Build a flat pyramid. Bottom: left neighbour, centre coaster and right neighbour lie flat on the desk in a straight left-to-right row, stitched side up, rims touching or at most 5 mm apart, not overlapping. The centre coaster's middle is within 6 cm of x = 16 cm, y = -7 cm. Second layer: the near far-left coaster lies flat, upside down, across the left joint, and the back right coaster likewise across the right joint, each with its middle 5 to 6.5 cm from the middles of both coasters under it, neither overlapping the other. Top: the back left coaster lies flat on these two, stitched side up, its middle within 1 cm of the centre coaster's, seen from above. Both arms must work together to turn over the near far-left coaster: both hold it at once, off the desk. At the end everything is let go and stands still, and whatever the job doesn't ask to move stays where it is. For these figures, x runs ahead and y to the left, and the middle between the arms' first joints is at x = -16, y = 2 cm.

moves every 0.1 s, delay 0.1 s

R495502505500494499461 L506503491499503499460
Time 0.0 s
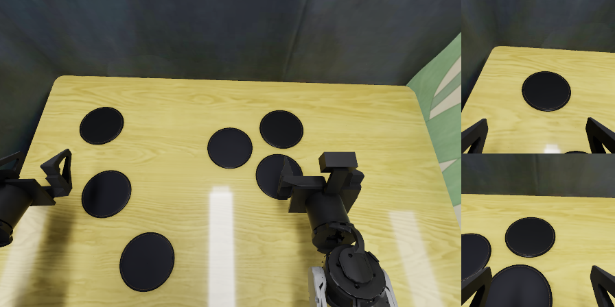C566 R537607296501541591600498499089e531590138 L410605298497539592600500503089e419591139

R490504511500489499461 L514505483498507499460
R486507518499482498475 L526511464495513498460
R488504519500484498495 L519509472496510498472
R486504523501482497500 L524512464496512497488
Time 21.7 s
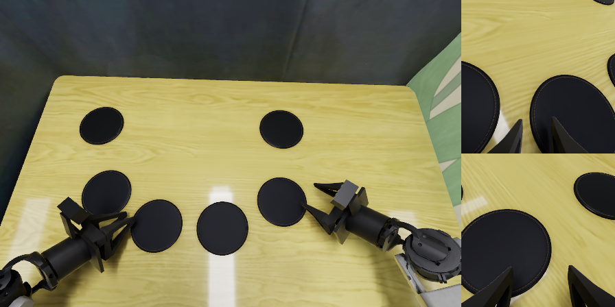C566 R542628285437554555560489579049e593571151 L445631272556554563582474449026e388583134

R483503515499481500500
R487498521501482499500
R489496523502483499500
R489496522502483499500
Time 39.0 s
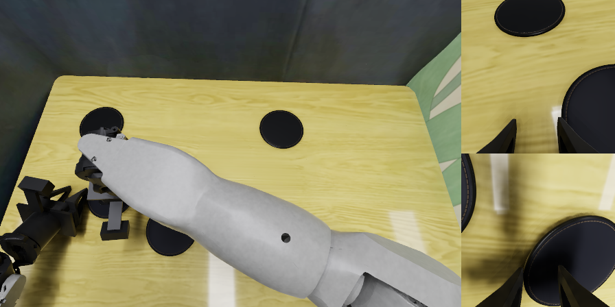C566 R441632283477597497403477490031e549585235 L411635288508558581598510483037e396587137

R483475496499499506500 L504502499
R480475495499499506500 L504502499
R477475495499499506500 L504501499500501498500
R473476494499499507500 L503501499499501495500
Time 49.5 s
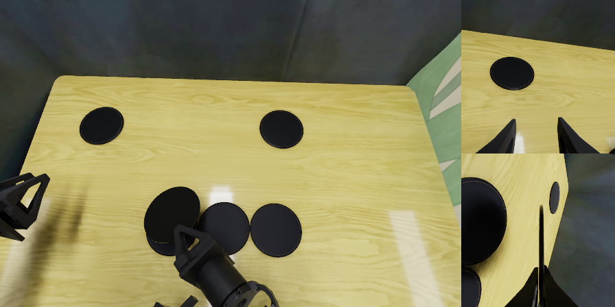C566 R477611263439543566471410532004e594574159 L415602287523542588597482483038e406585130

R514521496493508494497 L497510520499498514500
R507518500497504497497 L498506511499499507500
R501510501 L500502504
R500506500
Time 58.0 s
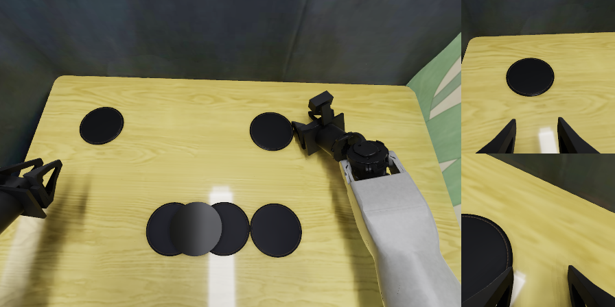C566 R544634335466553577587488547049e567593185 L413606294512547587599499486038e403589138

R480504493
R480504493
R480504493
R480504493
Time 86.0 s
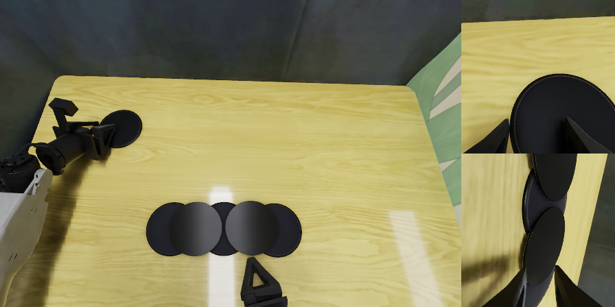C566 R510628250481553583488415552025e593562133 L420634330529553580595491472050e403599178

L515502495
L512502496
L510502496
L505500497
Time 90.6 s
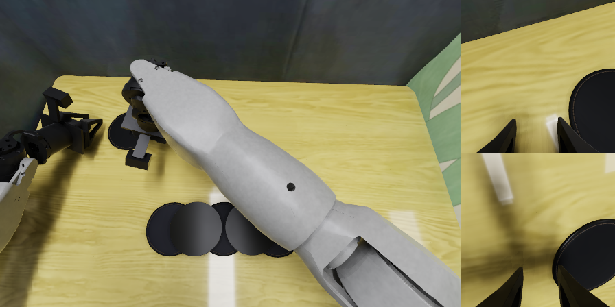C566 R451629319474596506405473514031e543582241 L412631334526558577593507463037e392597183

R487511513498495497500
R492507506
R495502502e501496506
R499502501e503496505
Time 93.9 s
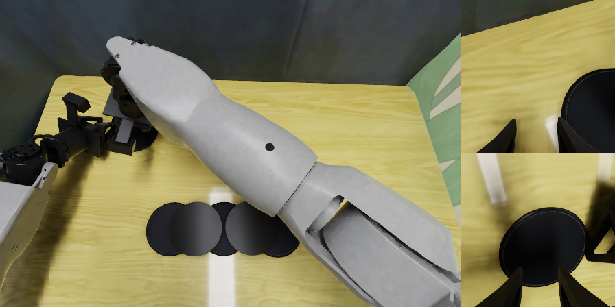C566 R442625323471596502405471509032e540575251 L419635333525558578593509463037e396598183

R485481502500499503500e496493508 L499500500499500497500
R484481503500500503500 L499500500498500494500
R481483502500500503500 L498499501497500492500
R478485499500499504500 L496499501496500491500
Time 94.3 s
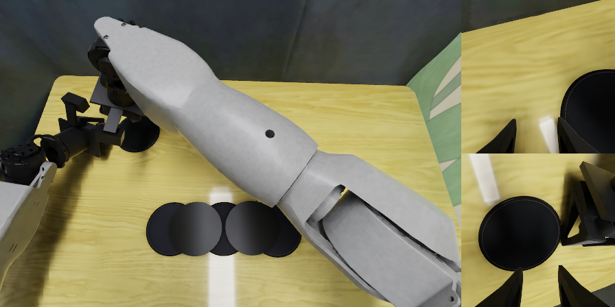C566 R437618325467594503406467509032e539573254 L420635333530558576593502462037e397598183

R477486500500499504500 L496499502496500492500
R478487502500500503500 L496500502496499493500
R481489503 L494499503498499496500
R483491501500500502500 L494499502
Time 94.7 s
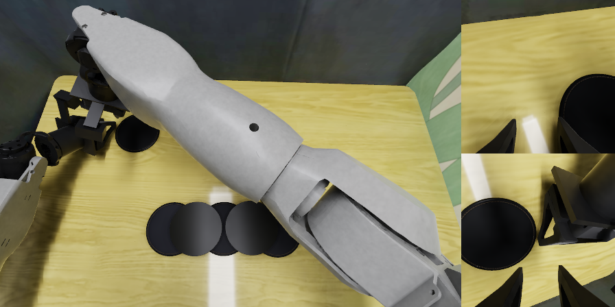C566 R430613325463593503407463508032e534572255 L420634333537558573592489462037e397598184

R489495500 L490496496502499501500
R495498500 L488494490504498502500
L486493475509498505500
L488491465513498507500
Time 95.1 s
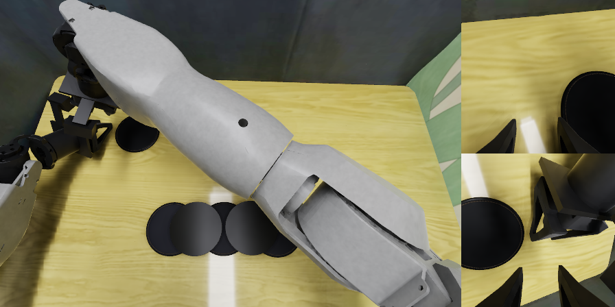C566 R427612325462593503408462508032e532572256 L418633330536555575592490463037e397598180

R498499500 L495493460513496508500
R498499499 L500496461513495508500
R498499499 L511496473512494508500
L520496482510493509500
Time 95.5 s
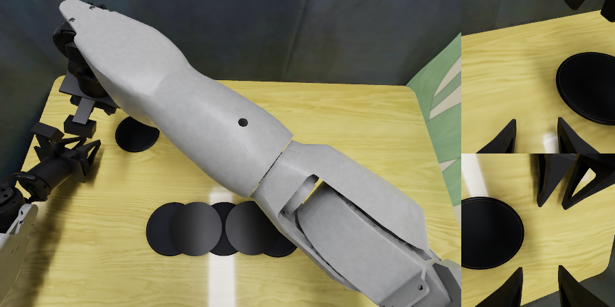C566 R427612325462592503408462508032e532572256 L415630316525544586595508469037e398596162

L520496492507495506500
L514493498507497504500
L501495502504497503500
L496497502502498502500
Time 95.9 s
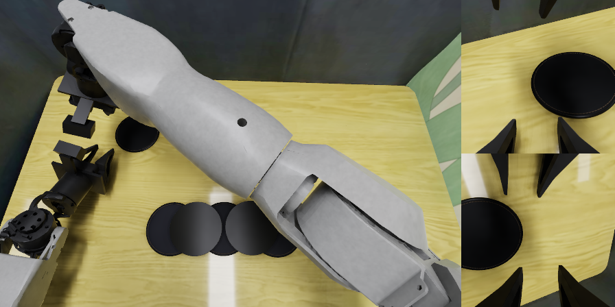C566 R426611325462592503408462508032e531572256 L424630312517538591595517475037e405595155

L497497502
L497497502
L497497502
L497497502
L498498502
L499498501
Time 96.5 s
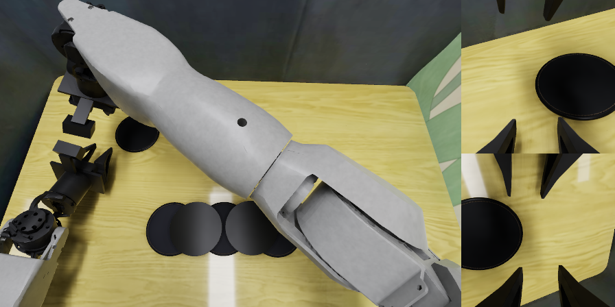C566 R426611325462592503408462508032e531572256 L423630312516537592595519476037e405595155

L499498501
hold
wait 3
R507505498 L498499506497502500500
R514509497500500498500 L497497513495503499500
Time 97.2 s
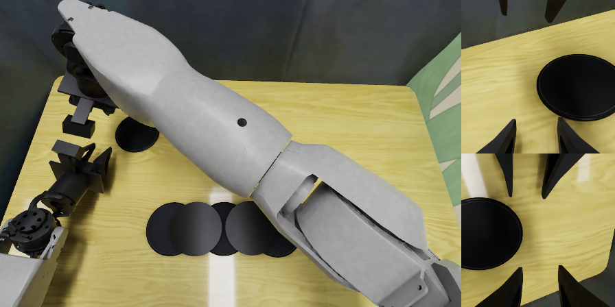C566 R426611325462592503408462508032e532572256 L423629312516537591595519476037e404596156

R530520495500501495500 L492493529490506499500
R544530493499503492500 L488490540488507499500
R536526495499502493500 L488489534492505500500
R536529494499502492500 L487495532493504501500
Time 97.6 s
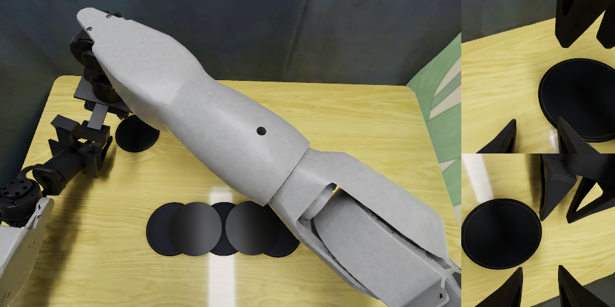C566 R435616324466594503407465510032e538573254 L421627322524549584593513466037e399597168

R539531492500502492500 L491507530489506499500
R535532492500501493500 L494514523491505499500
R531534494499501494500 L492505519497502501500
R519527497499501496500 L496504508
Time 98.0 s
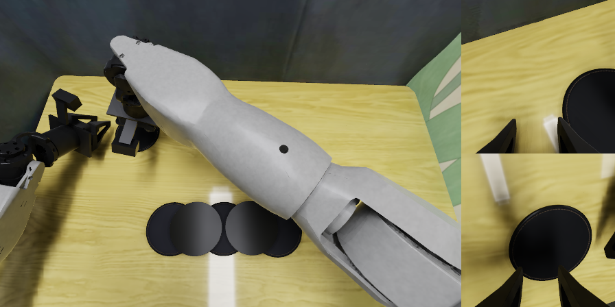C566 R447626322474597504404474512032e544575250 L418629332529557577591508460037e394597182

R507518497 L501508500
R502509499 L502506498
R501504498 L501503499
R501502499 L501502499
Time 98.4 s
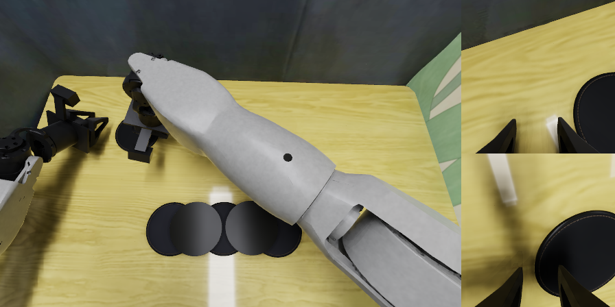C566 R452632321477597503404477514032e546576249 L417630334528558576591509459037e393597184

R501502499 L501502499
R501502499
R501502500
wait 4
R499502499 L501501499
R498503499 L501503499
R496506498 L503507499
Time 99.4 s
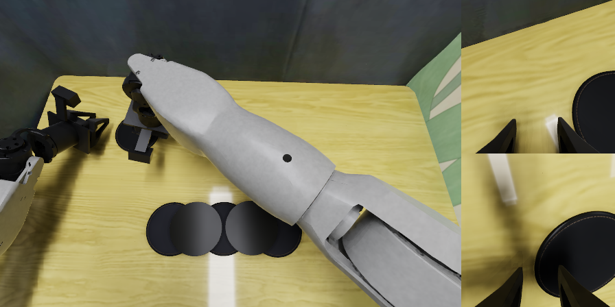C566 R451633321477597503404477513032e546576248 L417631333529558576591509459037e393597184

R494508497 L504509499
R494510496 L506509498
R495510496 L506508498
R498507498 L508505498
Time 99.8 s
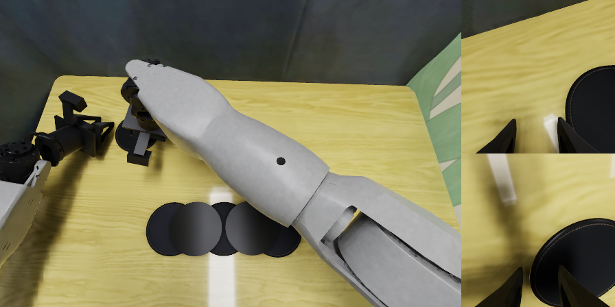C566 R450635321477597504404477512032e545577248 L419634333529558576591508459037e394597183

R499506499 L510502497
R498506498 L512501497
R499505499 L514501496
R499504498 L512501496
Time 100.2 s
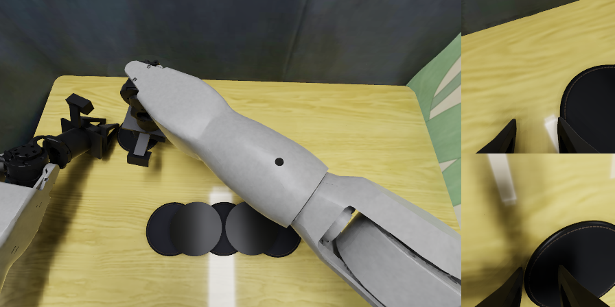C566 R450635321477597503403477512032e544577248 L422635332528558577591509460037e396598182

R499503499 L512501496
R499500499 L511501496
R498497498500501501500 L511502496
R498492498500501502500 L511502496
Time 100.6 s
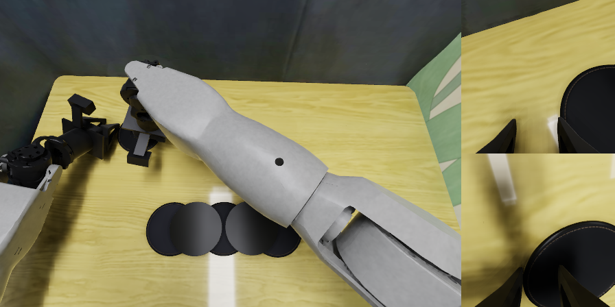C566 R450635321477597503403477512032e545577248 L422635332526558577592511461037e397598182

R498488499 L511502496
R494481499500500504500 L510502496
R491476501500500505500 L507502497
R487473501500500506500 L505501498
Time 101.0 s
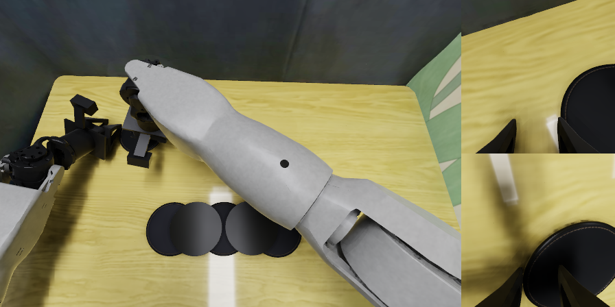C566 R451633319478597503403477513032e546577248 L423635332527558577591510461037e397598182

R484473501500500506500 L505501498
R480472502500500507500 L505501498
R477473502500500508500 L504501498
R473473501501500508500 L503501499498501496500
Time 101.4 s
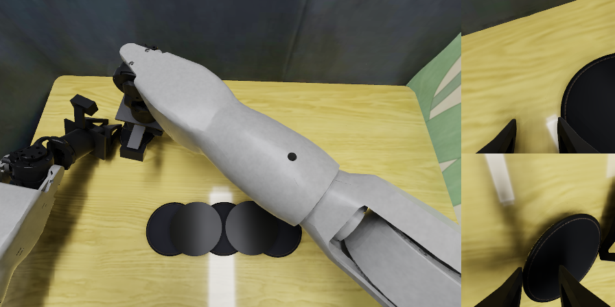C566 R450625321475597504404475513032e546576249 L423635332527558577591510461037e397598182

R469474499500499508500 L503500499497501493500
R466476499500498509500 L503499500496501491500
R463478498500499509500 L503498501496500489500
R461481498499499509500 L503498501496500489500
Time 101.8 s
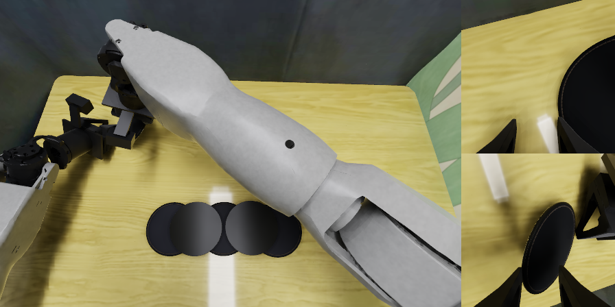C566 R445617324471596507405471513033e544574252 L423635331532559574592501460037e398598182

R462487494498498509500 L502498501497500491500
R466492493498498508500 L501498502498500495500
R472498492498499506500 L500498502498500497500
R483504491498499503500 L496496496501500500500
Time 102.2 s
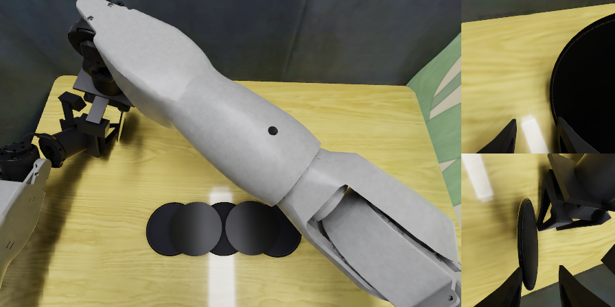C566 R435609326464593508408463512033e539573254 L423634331538558572591490460037e399598183

R491508491 L493493491504500501500
R498511492 L489492476509498504500
R500511493 L484491465513497506500
R500512493 L485493461514495509500
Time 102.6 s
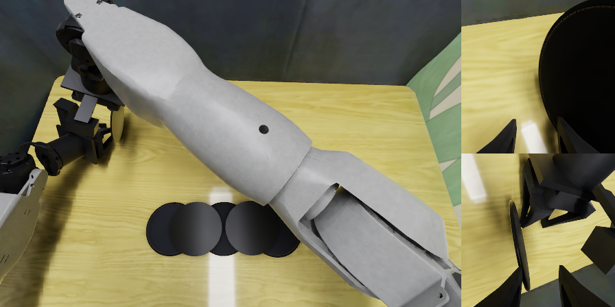C566 R431607325460591508409460510033e536573254 L424631325539552576591493458037e398598176

R500512493497500499500 L487495463514493510500
R501511493 L496494475513491511500
R501511494 L506493486512490511500
R501511494 L507494496509491509500
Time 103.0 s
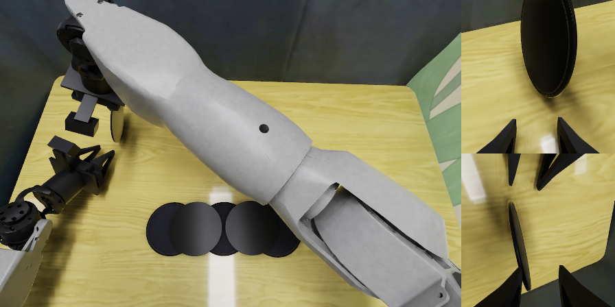C566 R430607325460591507409459511033e536573255 L426631311529543586593509464037e401595157

R501511493 L501491502508493507500
R501511493 L490493505505494505500
R501511494 L483494506503495504500
R501511493 L483495506502496503500
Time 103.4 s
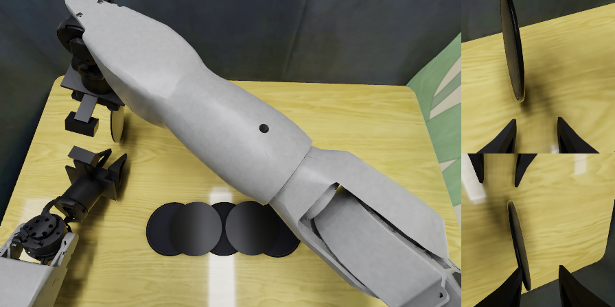C566 R430607325460591507409459511033e536573255 L432630309523538590594516469037e407595153

R501511493 L483495506502497503500
R501511493 L484494506502497503500
R500511493 L483494506503496504500
R500511493 L489496505502498503500
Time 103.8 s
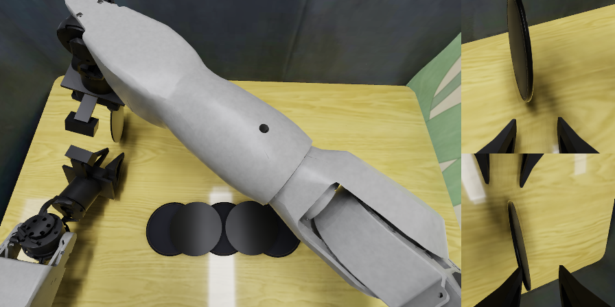C566 R430607325460591507409459511033e536573255 L430630310521537590594517471037e407595153

R501511493 L495498502
R501511494 L496499502
R501511494 L498500501
R501511494
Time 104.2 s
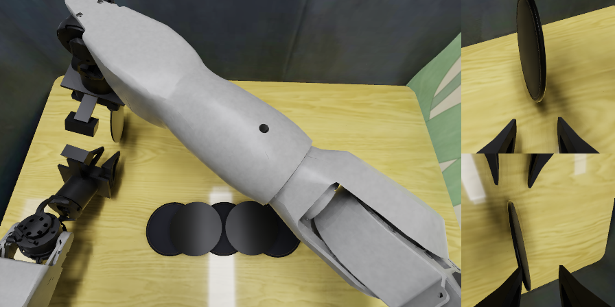C566 R430607325460591507409459511033e536573255 L428629310520537591594519472037e406595153

R501511493
R501511494
R501511494 L501500505
R501511493 L502500509
R501511493 L504498517
R501511494 L505500522
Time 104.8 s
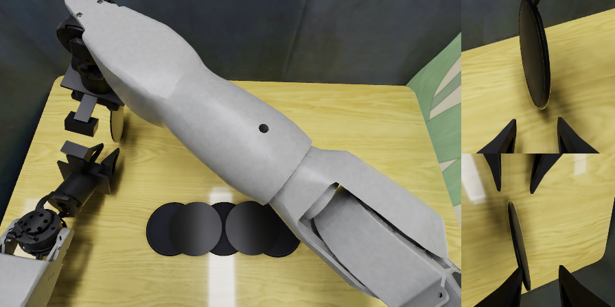C566 R430607325460591507409459511033e536573255 L428629313519536591594519472037e406596155

R502511494 L506500520500500499463
R501511493 L505498517500500499463
R502511493 L503500508500499500477
R504511493 L503502502499500499495
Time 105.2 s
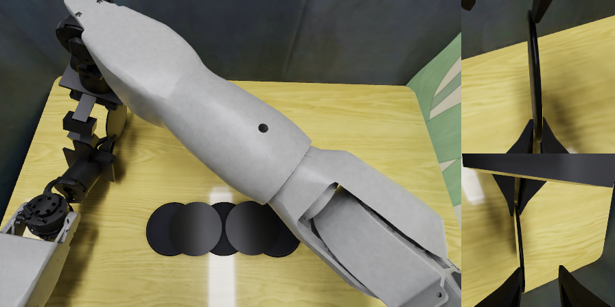C566 R429607325459591507410458511033e536573254 L428628319518536592594520473005e407597162

R509505491 L505502500
R515498490 L505502501
R523485485498500500500 L505497500
R527469488501500504500 L503492499500500500497
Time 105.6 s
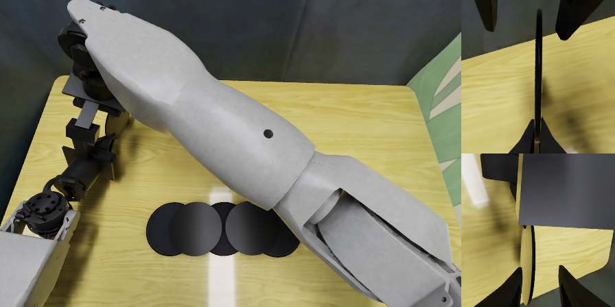C566 R433609321461592504409461511032e539574253 L429628320518536591594520473004e407597162

R520454481502498510500 L496481489503500505497
R513450473502497514500 L489471480506499509497
R504450459501496519500 L480465464509498516497
R499455449500495521500 L473467453510497521497
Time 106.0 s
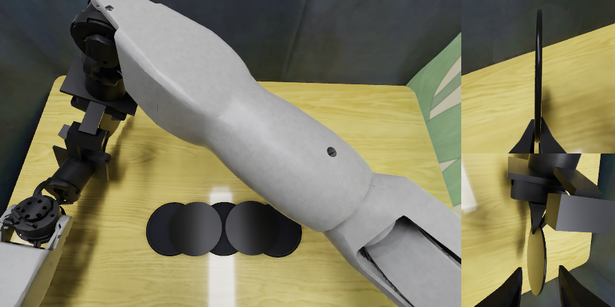C566 R438593311448586503415448508032e551576247 L427619316514533593592529475004e405596157

R498459447500494521500 L472468450511498522497
R500473471501497513500 L483481466507499514497
R500471475501497513500 L482481467507499514497
R500478488501499508500 L487483478506499510497
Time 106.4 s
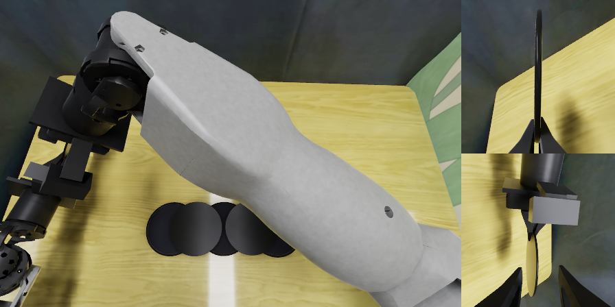C566 R436582292430571497429430503032e559581237 L417609300504523597582555484004e395588140

R494478486501498510500 L483474467508499515497
R488484486501498511500 L476470457510498520497
R480494490501498510500 L475468455511498521497
R475505497501499506500 L479475457509499518497e476464462
